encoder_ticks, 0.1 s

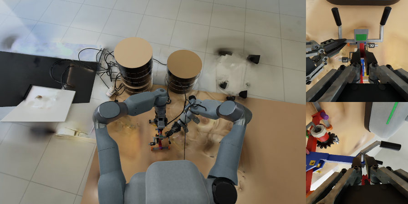R joints -148 -66 55 75 -81 -1 66, 333 -60 286, -51 69 -52, -72 -1 69, 9. L joints -31 -79 90 -75 -29 -36 75, 359 -14 327, -47 -2 -88, -2 100 -1, 7. Camera 66 52 1517, 40 -2 -92, -5 -100 0
359,1301,2679,2897,1123,2037,2804,9,1694,1146,3075,1199,1723,1638,2904,7

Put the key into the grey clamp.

359,1301,2679,2897,1123,2037,2804,0,1697,1146,3076,1201,1726,1637,2902,0
